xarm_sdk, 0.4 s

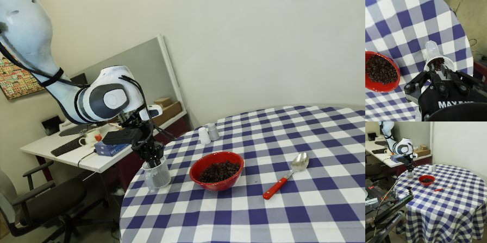R 546 79 69, 0 0 -100, 0 100 0, 22. Camera 133 -399 382, 76 57 -30, 49 -82 -31
arm.set_servo_cartesian([545.9, 78.7, 69.2, 179.8, 0.1, 180.0])
arm.set_gripper_position(226)

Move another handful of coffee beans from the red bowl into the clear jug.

arm.set_servo_cartesian([545.1, 79.8, 71.1, 179.8, 0.1, 180.1])
arm.set_gripper_position(231)
